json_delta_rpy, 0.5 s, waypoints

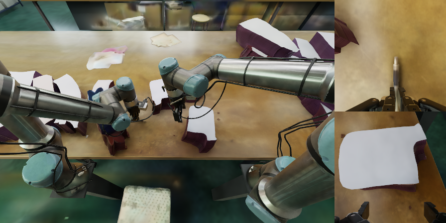R 294 -77 157, -6 -25 -97, -97 25 0, 88. L 356 201 18, 0 0 -100, -97 24 0, 9. Camera -123 -1 763, 59 1 -81, 1 -100 0

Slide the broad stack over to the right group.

{"right": {"position": {"x": 2.9, "y": 0.8, "z": -57.4}, "rotation": {"roll": 0.0, "pitch": 0.0, "yaw": 0.1}}, "left": {"position": {"x": 0.5, "y": 0.8, "z": 63.1}, "grip": 0.00}}
